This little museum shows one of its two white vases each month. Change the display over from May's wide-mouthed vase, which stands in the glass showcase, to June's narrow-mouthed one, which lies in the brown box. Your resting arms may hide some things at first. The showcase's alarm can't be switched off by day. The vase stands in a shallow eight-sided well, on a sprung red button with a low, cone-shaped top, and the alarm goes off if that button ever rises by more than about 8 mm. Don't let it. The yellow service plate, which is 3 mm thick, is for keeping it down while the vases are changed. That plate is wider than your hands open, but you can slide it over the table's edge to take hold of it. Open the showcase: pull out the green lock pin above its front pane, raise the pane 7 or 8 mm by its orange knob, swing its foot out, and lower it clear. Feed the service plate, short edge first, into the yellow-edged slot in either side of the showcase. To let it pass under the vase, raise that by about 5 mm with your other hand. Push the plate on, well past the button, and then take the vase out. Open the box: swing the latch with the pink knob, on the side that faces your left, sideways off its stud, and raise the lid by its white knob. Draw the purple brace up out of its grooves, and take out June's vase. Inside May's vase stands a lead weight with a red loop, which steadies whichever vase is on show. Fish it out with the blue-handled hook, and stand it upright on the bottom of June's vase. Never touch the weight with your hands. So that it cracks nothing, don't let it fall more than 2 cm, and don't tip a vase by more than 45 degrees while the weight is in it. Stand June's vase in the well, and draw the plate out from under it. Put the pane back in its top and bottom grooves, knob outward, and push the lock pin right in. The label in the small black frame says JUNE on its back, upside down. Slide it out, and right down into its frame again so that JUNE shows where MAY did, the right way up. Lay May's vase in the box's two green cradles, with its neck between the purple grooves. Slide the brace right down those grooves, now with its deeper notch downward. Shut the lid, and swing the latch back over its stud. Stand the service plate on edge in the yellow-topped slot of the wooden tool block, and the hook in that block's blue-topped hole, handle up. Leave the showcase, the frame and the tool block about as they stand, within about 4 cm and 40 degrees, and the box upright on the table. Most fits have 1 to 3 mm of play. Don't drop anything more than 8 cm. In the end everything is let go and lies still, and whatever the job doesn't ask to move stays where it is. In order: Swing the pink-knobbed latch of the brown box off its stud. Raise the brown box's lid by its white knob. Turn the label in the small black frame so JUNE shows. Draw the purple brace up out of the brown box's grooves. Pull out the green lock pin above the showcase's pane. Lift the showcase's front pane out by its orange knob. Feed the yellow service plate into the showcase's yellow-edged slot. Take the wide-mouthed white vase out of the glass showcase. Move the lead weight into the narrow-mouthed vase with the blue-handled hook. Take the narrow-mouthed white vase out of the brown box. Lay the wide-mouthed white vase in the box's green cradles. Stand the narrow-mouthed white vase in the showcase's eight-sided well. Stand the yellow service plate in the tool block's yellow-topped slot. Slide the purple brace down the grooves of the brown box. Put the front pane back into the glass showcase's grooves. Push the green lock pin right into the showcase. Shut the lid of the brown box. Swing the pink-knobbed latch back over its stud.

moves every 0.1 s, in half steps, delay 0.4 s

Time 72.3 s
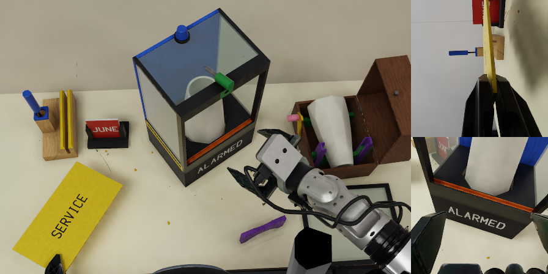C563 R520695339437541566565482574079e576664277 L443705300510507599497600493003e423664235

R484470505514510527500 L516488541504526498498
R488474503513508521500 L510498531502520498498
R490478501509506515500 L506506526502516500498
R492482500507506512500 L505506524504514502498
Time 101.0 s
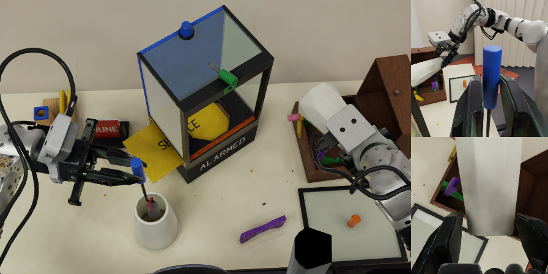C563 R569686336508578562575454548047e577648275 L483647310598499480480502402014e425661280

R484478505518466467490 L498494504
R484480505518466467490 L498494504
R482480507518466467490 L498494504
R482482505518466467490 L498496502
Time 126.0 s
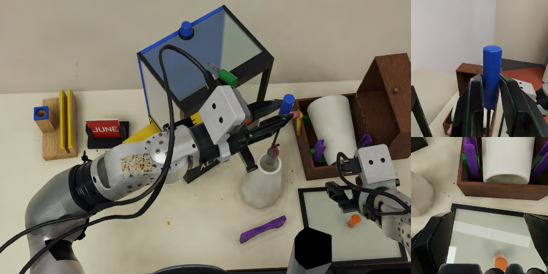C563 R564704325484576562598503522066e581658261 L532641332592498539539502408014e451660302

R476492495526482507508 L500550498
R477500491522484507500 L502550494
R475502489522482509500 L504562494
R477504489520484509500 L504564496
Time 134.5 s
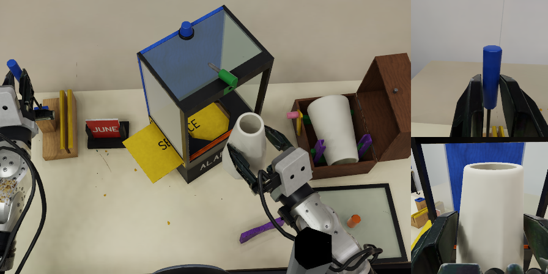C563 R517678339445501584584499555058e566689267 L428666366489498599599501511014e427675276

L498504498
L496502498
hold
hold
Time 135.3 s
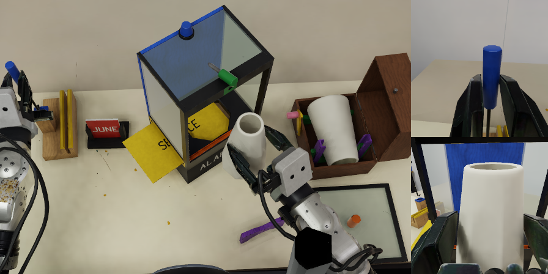C563 R517678339445501584584499555058e566689267 L427668367487498599599501513014e428677276

hold
R483500521 L504502500
R467498544 L504506500
R460502562 L504506500
R462514564496504498490 L504506502
R477518543496504496490 L504504502
R480514539 L504512502
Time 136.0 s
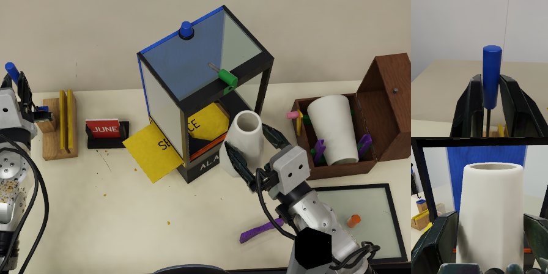C563 R515677340444499583583499556058e564690270 L426669366487498599599502513014e428677276

R480506539 L502518502
R476498541 L500520500
R487502525 L500514500
R491504522 L500512502
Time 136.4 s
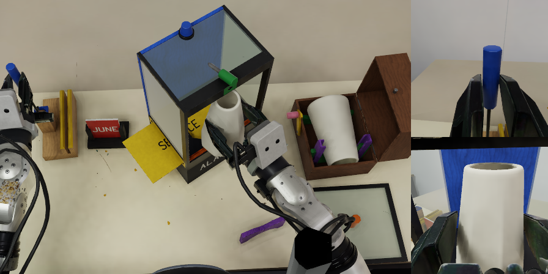C563 R508678349444500583583500556058e559690280 L427669366487497599599503513014e428677276

R489498521 L502512502
R487494521 L500514502
R489496519 L502512500
R491496518 L502512502
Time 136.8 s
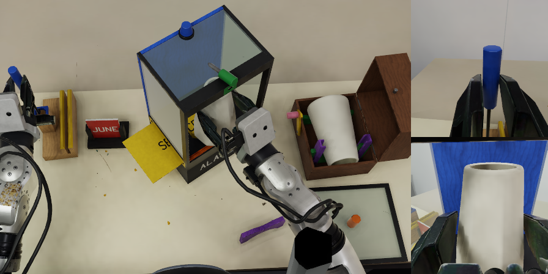C563 R505679355445501584584499555058e555689284 L427671366487497599599503513014e428678275

R489494515 L502512502
R489494515502500500490 L500512502
R489494513 L500510500
R495494510 L500510500
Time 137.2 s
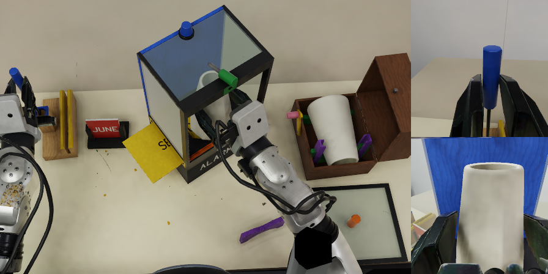C563 R503679357446501584584499554058e553689287 L427672366487497599599503513014e428679275

R498492506 L502508500
R498492502 L502504502
R498492502 L502506502
R496490502 L502506502
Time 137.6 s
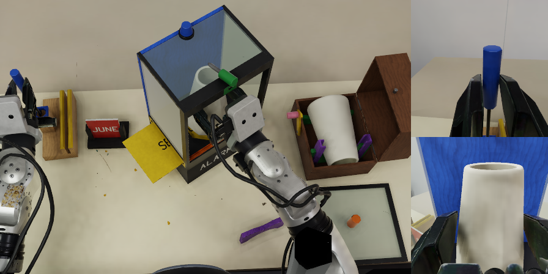C563 R502679360446501584584500554058e551688288 L427673366487497599599503513014e429679275

R498490502
R498494500
hold
hold
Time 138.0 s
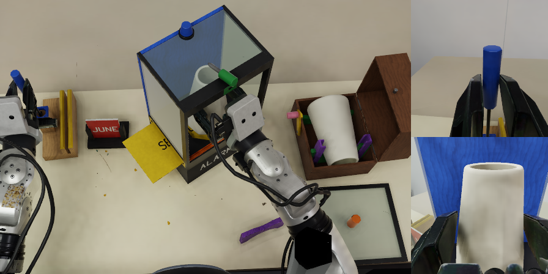C563 R502679360446501584584500554058e551688289 L427674366487498599599503513014e429680275

hold
R500506500 L500526500
R500512500 L500552500
R500512500 L496572500
R500510502 L494576500
R500512500 L496550500
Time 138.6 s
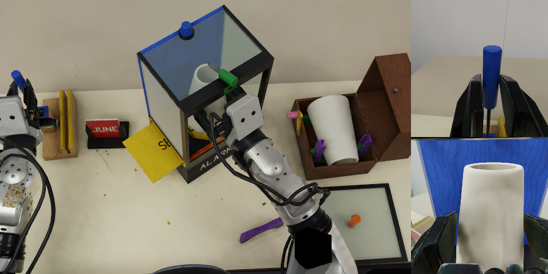C563 R501678361446500584584499554058e551688289 L427675367487498599599502513014e429680275

R500516500 L496522498
R500520500 L498506498498500502533
R502522500 L500504498498500502533
R502522500 L500506498498500502525
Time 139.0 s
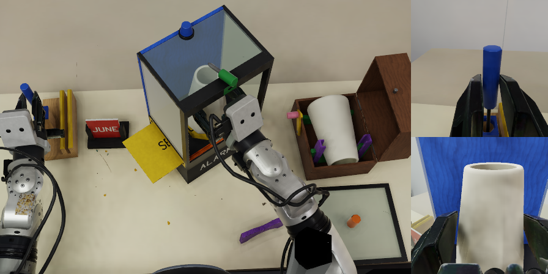C563 R501679361446500584584498554058e551688289 L427685367488498599599501512014e432684275

R500520500 L500504498498500500506
R500514500 L508512470500502504500
R500510500 L515518443500502506500
R500506500 L520512433504504506500
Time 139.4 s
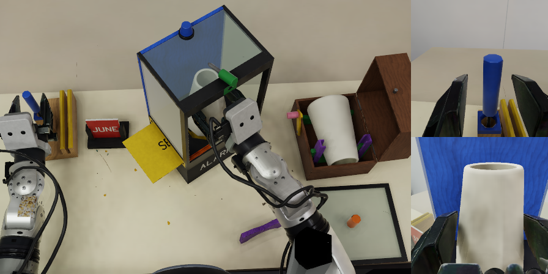C563 R501682361446500584584499554058e551689288 L427687367487497599599502513042e432685275

R500506498500500502521 L531512450509508519500
R500504498500500502521 L536528464510510531500
R500506498500500500517 L538536470510512541500
R502516500494500498500 L536538472508514543500
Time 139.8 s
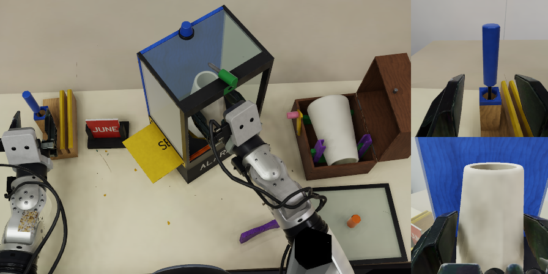C563 R501684361446500584584498554058e550690287 L428692360488501599599506512045e431687269

R519516475 L529528476508512537491
R535512452 L527520480506510532491
R544500432 L523516479504508528494
R525488455 L515512487503506518500
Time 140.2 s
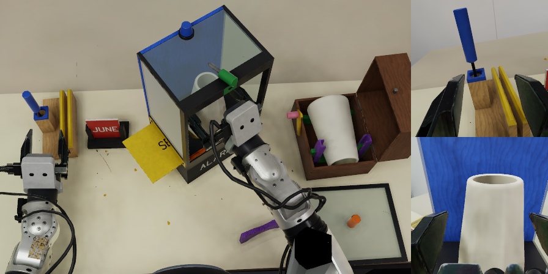C563 R501682361446497584584499554077e551690286 L434697353495494600597523506045e431689263

R527488455 L513508487503506518500
R535494448 L513508487503506522500
R548498433 L519506483504508526500
R529490456 L513506489503504516500
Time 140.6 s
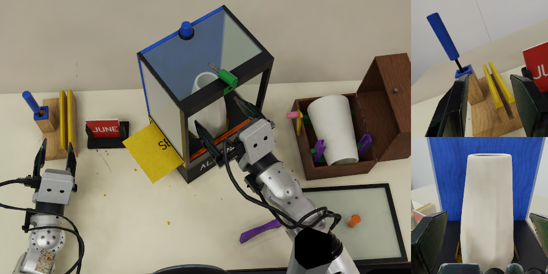C563 R506686354446501584584498554077e556692280 L438700350502490599592539502036e431690261

R511486481 L517504485503506522500
R500492496 L521502481504508530500
L531500476506514538500
L533498476508514541500
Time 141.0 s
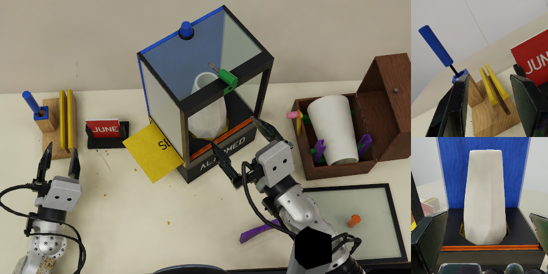C563 R514686344446501584584499554077e562692271 L441701348509488599585552499036e431689260

L537496476508514541500
L537496478508512541500
L537494478508512541500e493492484
L537494478508512541500
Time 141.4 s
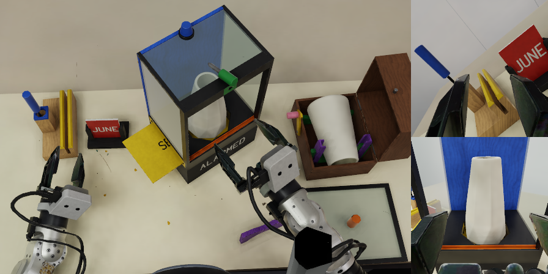C563 R514684343446499584584498554077e563691269 L444700345517487598574567496036e429687259

L539490478508510543500
L541488478508510543500
L547492479508510541500
L551498477508512541500
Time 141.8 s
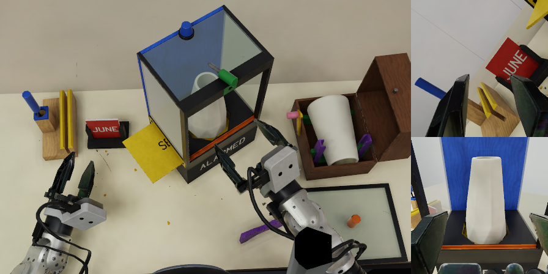C563 R514684343446499584584499554077e563691269 L450700341528488595557582494036e427685257

L560506475508512541500
L562510476506512538500
L545510481504508526500
L539512484503506518500
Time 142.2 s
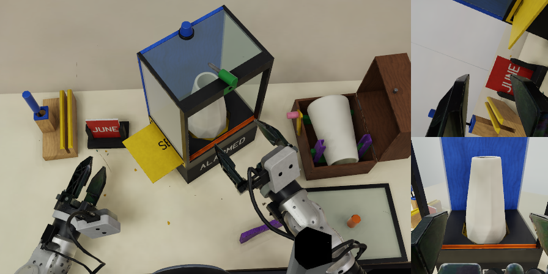C563 R514684343446499584584499554077e563691269 L458698337539491592531595496036e426683255

L535514488501504514500
L535514490501504512500
L529512490501502510500
L523512491500502508500
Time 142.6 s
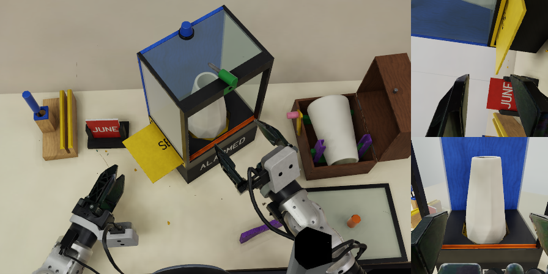C563 R514684343446499584584499554077e563691269 L467699334546497589510599498036e426683255

L521510491500502506500
L518510493500502504500
L518508493500502504500
L518508493500502504500
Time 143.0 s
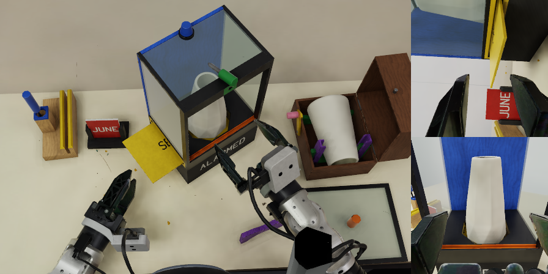C563 R514684343446499584584499554077e563691269 L472701332548499588503600499036e427685255

L516506493
L510504495
L506504496
L504502496
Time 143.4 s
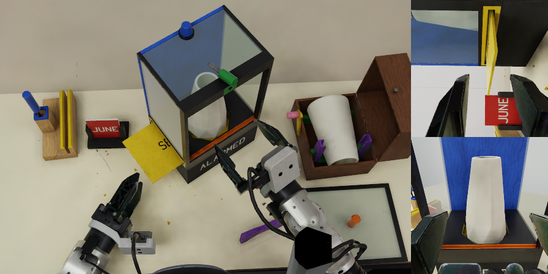C563 R514684343446499584584499554077e563691269 L475702332549501587499600500036e428686256

L504502496
L502502498
L502502498
L502502498
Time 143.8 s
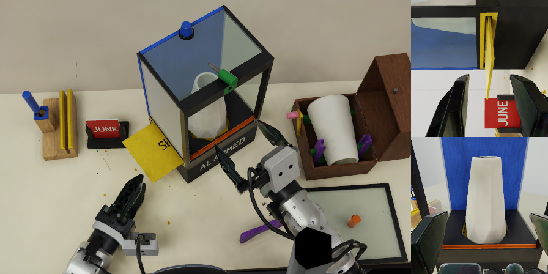C563 R514684343446499584584499554077e563691269 L476702331550501587498600500036e429687256

hold
R507506490497494484500 L511502517
R513514483494486472500 L522502533
R515520477490482463500 L527506548500496502500
R515520479488482463500 L525510550498494504500
R515518479488482463500 L512510533
R515518481488482463500 L501510514
R515514483490482463460 L496506504500500502465
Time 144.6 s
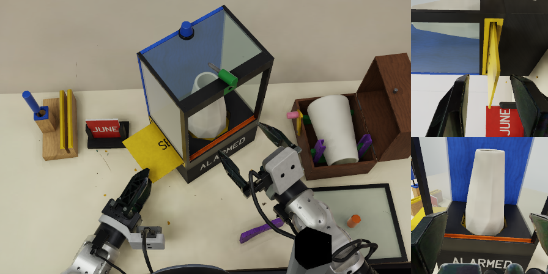C563 R517686340442507581581491558077e567688268 L480702335550500586500600501036e431689259

R517514483490482461460 L498502504500500502465
R517516485490482461467 L498500504500500500479
R517516485490484463486
R517516487488484463495
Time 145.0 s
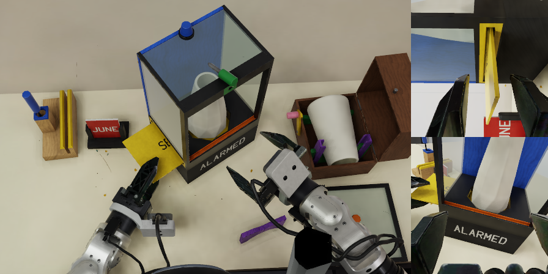C563 R521689336436527572569477569070e573679269 L482703340548501587499600499029e434692263

R519520487488484461500
R519520489488484461500
R521522489488486461500
R525522491490486459500 L484500493500502500498
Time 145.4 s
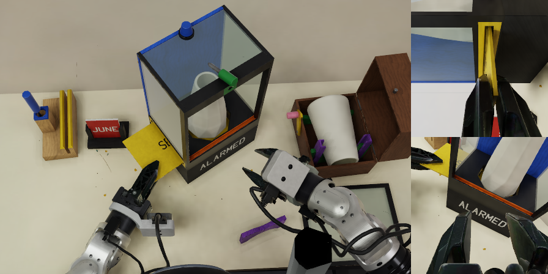C563 R524690333436546562553467578031e577671271 L482703340549501587498600500003e434692263

R524520493490486459500 L471498484
R522520493490486459500 L461498476500502500498
R522520493490488459500 L460498472
R525524491490488457500 L456498469
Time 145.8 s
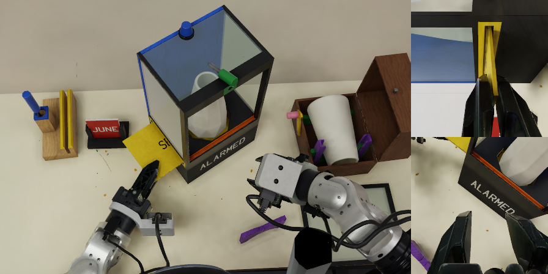C563 R527692329441563550533463586031e578663275 L482703340549501587498600500003e433691263

R523522491490488457500 L456498469
R523522491492488457500 L456498467
R521522491492488459500 L456498467
R519522491492486459500 L456498467500502500498
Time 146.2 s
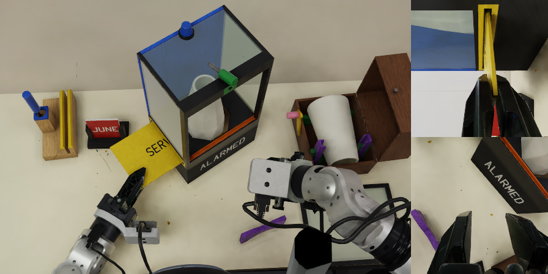C563 R529693327452578540513462591031e576658280 L475703336550502586498600500003e429687259

R517520491492488457500 L456498467
R515520491492488457500 L458500464500496500498
R515522489492490457500 L460500462500490500498
R515524487492490457500 L471498452500480500498
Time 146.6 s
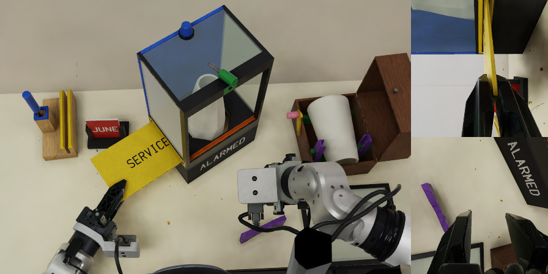C563 R531694325469590531493466594031e573654285 L467703330550502587497600500003e425681254

R513522487494490460500 L479498447500474500498
R512514495498496472500 L490498461500480500498
R509516490498496472500 L497488484506492500498
R503518484498494468500 L502488498
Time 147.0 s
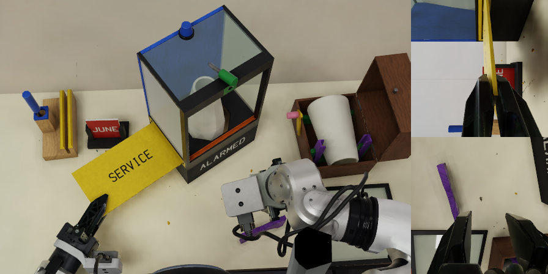C563 R532696322489597523475475593031e569652292 L460703323547502588498600499003e422675248

R501514490500496474500 L502496496
R504514492501502480500 L502500496
R504510494501504486500e471488516 L502500496
R498508494503500486500e467486516
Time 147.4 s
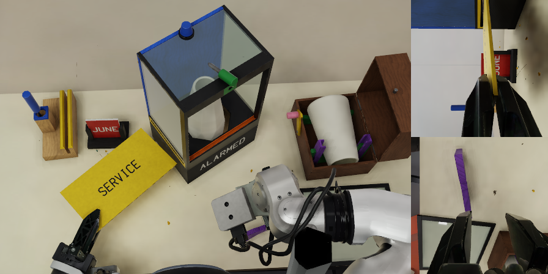C563 R533699319506598519464485592031e563650297 L458703317538502593498600498003e423673243

R500508492499502488500
R500510494499502488500
R498506496501502490500
R498506498503502490500
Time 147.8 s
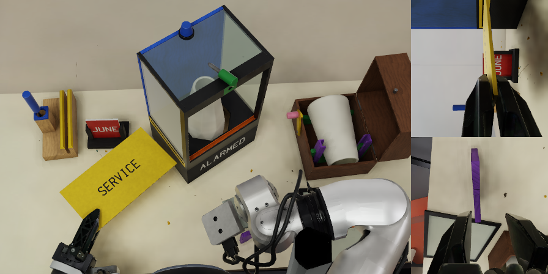C563 R532700316518597517459491591031e556649302 L458703317538501593498600499003e423673243

R500504500504504492500
R500500504504504496500
R500498508
R499496510
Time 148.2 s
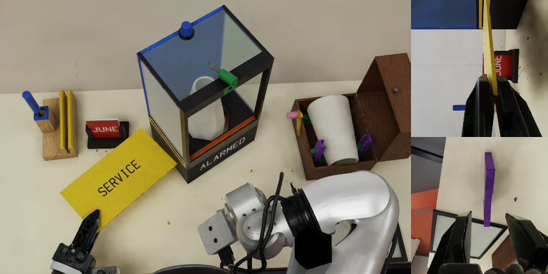C563 R532702313524596515457497590031e552649304 L458703317538501593498600500003e423673243

R499496510
R497496510
R497496510
R497496510
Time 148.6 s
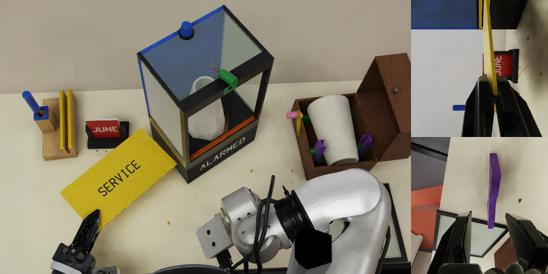C563 R532703312527595514458498591031e550649305 L458703317538501593498600500003e423673243

R500498508
R500498504
hold
hold
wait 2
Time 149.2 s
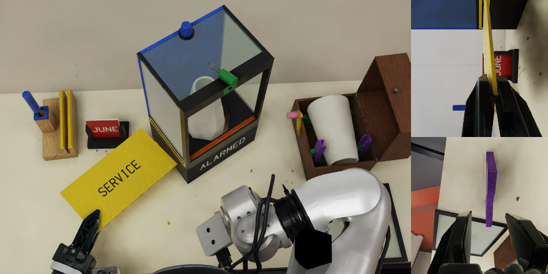C563 R532702313527595515459497591031e550649305 L458703317538501592498600499003e423673243

R506522504 L486482501497494488498
R512542509 L474466504494488474498
R516558509 L465454512490484461498
R515558511502498500500 L465450518492484459498
R510538509 L467454522490484459498
R504516504 L468458526490482459498
R500504502500498500469 L470462528490482459498
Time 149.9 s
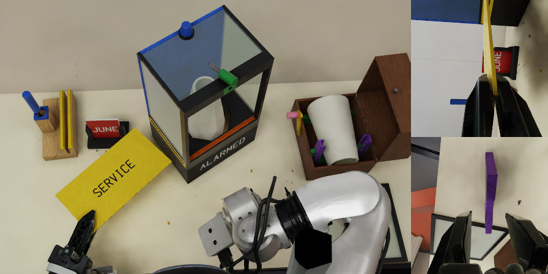C563 R533707313527595515459497591031e551652304 L455701317534502594507600496003e422671242

R500502498498498500469 L472466530488482461498
R500502498498500500483 L474472531488482461498
R500502498500500500493 L476474533488482463498
R500502498500500500493 L478476537488482463498
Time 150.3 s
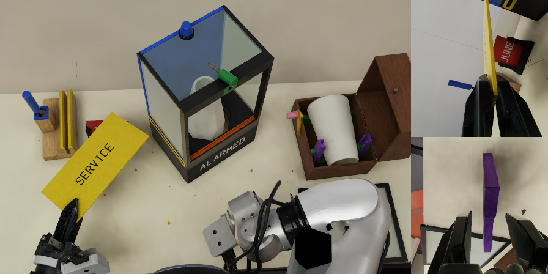C563 R535713315527595517459495591024e552656304 L450694320525501597531595491003e421667242

R500502498500500500493 L480480537486482463498
R519482511504502504493 L482484535486482465498
R541464524507506510493 L482490533486484467498
R541460526509504513493 L487492525489486475498
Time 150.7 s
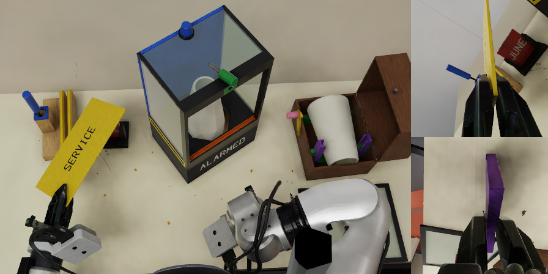C563 R534713315526595517458496591008e552656304 L447690324516504599550586489003e421667242

R535466526509502515493 L487494523491488477498
R540468532509502513493 L489494523491488479498
R552466539511506513493 L488492527491488477498
R532478528507502510493 L489496519493490484498
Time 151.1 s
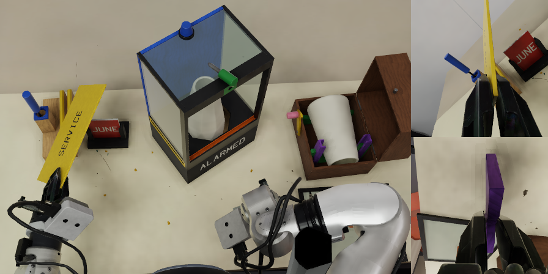C563 R541709317525595519463492593008e559653300 L445687331506510599570570489003e421670246

R530472530504504506493 L487500517493490484498
R534464536502506502493 L487498521491488481498
R547452545502512500493 L486494527491486479498
R532466532500508500493 L489498519493490486498
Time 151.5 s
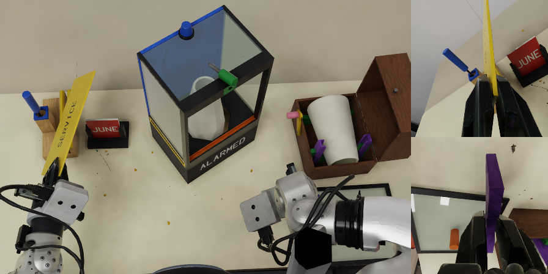C563 R550704323520595524467483593008e568647292 L444686335502514599579560490003e421673250

R532466536498508498493 L487502519493490484498
R536462544496510494493 L487498523493488482498
R547452557496512492493 L486494529493486478498
R536466542496510494493 L489500519493490486498
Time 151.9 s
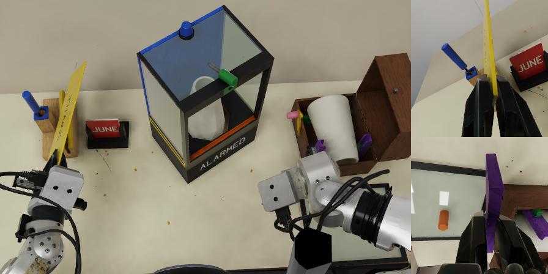C563 R556698329520595525472481594008e571644287 L443685338498519598586550492003e422675255

R538470542492510492493 L487500517493490484498
R537470550491510489493 L489496521493488482498
R543466561491512487493 L489494525493488478498
R539472546493512490493 L489494519495490484498
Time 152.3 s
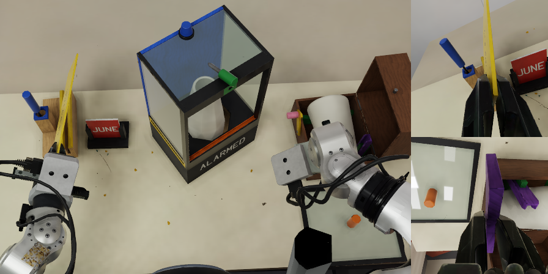C563 R562692336525594522476484596008e569643289 L443686341494524597591540495003e423677259

R536488536494512492493e462494530 L487498521491488479498
R530500530494510494493e462498528 L487494525491486475498
R521506523496508496493 L489494525493488476498
R515504513498506500493 L485498521492486473498
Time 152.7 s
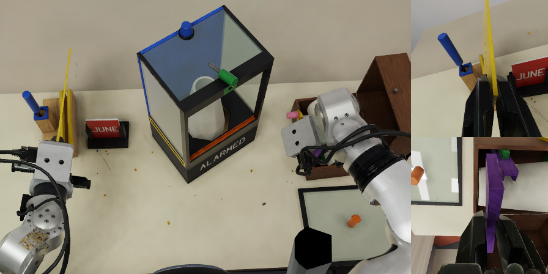C563 R568688344532594515479492597008e564643295 L442686345492529595595530499003e424678264

R510498505 L485494523494486472498
R504496502 L487490519496488474498
L487494513499492482498
L491498510501494488498
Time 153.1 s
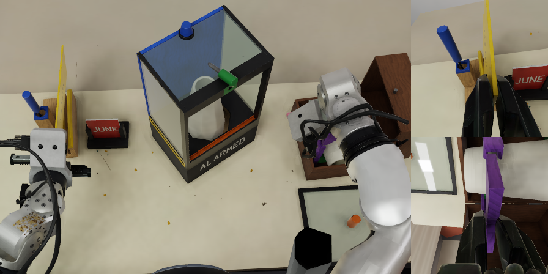C563 R572688349538592510482497598008e558643300 L441687348490536593598518504003e426679269

L492498508503496490498
Re492486500 L492500508503496490498
Re492484502 L494498508504496492498
L494490508504496494498
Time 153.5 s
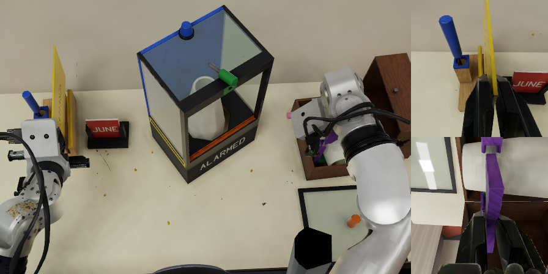C563 R573688349538592509483497598008e557644300 L440688350489541590599507509003e427680272

R502504498 L494486508506498498498
L494486506
L496484506
L496484506
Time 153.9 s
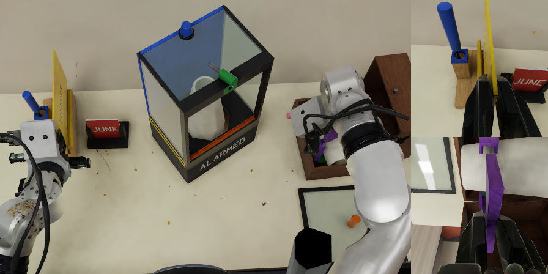C563 R572687350537592510483496598008e556642300 L440691350489543589599503511003e428681272

L496484506
L496488504
L498494502
L500496502
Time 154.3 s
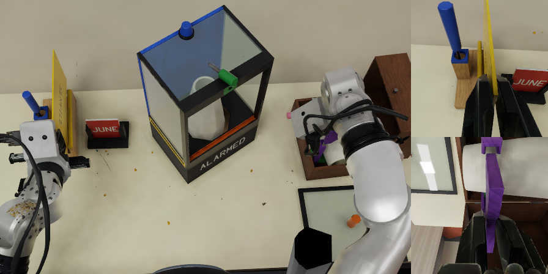C563 R573688349537593509484497599008e556642300 L439690351489543590599502511003e428681272

hold
hold
hold
hold
